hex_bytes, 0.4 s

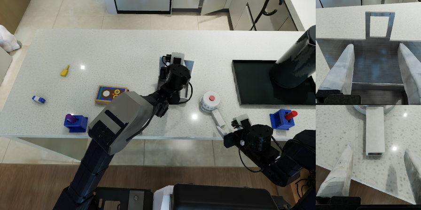R 265 654 223, -29 59 75, 94 0 35, 58. L 70 555 445, 14 27 95, 99 0 -15, 47. Camera 691, 0 90 43, 100 0 0

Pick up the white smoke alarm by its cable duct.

80B8028E47EF7F780A6AD7FF8057428017F6805834
